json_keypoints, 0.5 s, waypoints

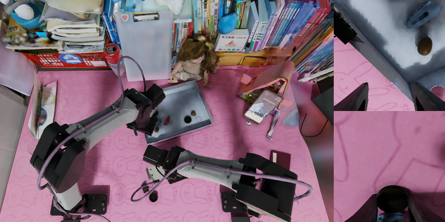R 119 -34 13, 0 0 -100, 95 31 0, 31. L 274 80 65, -3 3 -100, -35 -94 -2, 45. Camera 48 -6 822, 37 -1 -93, -2 -100 0
{"right": {"points": [119.3, -34.4, 133.0, 95.3, -41.9, 13.0, 143.5, -26.4, 13.1]}, "left": {"points": [277.1, 76.9, 185.2, 262.5, 49.8, 64.8, 285.2, 110.6, 65.8]}}

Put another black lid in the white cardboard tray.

{"right": {"points": [118.7, -36.3, 167.3, 100.5, -42.2, 47.3, 136.9, -30.6, 47.3]}, "left": {"points": [232.5, 152.0, 192.5, 222.5, 121.6, 72.4, 243.6, 183.0, 72.6]}}
